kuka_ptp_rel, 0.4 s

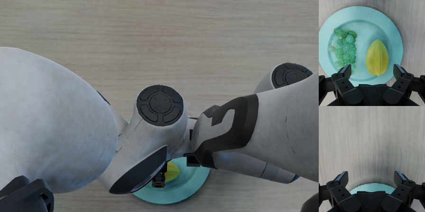R joints 30 18 -16 -153 28 170 33, 395 -194 107, 1 0 -100, -100 0 -1, 85. L joints -25 20 -7 -148 13 168 1, 351 6 103, 0 1 -100, -100 0 0, 79. Camera 150 1 930, 37 1 -93, 2 -100 0

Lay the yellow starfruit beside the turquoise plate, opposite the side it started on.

L: PTP_REL {A1 -1.76, A2 -0.62, A3 0.73, A4 -1.84, A5 0.35, A6 1.12, A7 -1.10}
L: GRIP(80.3)
